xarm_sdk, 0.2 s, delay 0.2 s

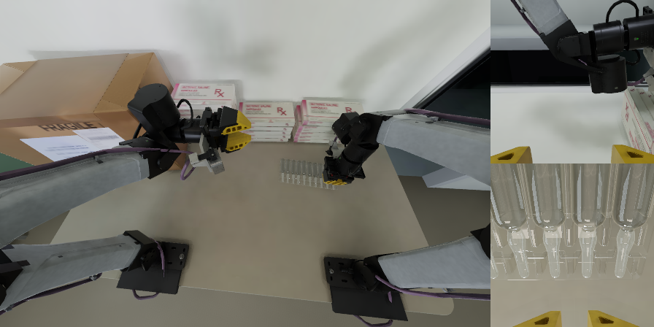R 263 -253 59, -16 2 -99, -9 -100 -1, 13. L 275 35 287, 3 -100 -1, -2 1 -100, 39. Camera 51 9 555, 47 7 -88, 8 -100 -4
right.set_servo_cartesian([263.0, -253.5, 59.3, -179.5, 9.4, -4.9])
right.set_gripper_position(114)
left.set_servo_cartesian([275.3, 34.9, 287.5, -90.4, -1.3, -178.4])
left.set_gripper_position(352)

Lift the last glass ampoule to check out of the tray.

right.set_servo_cartesian([270.4, -258.5, 46.8, -180.3, 8.0, -5.2])
right.set_gripper_position(119)
left.set_servo_cartesian([275.3, 34.9, 287.6, -90.4, -1.3, -178.4])
left.set_gripper_position(358)
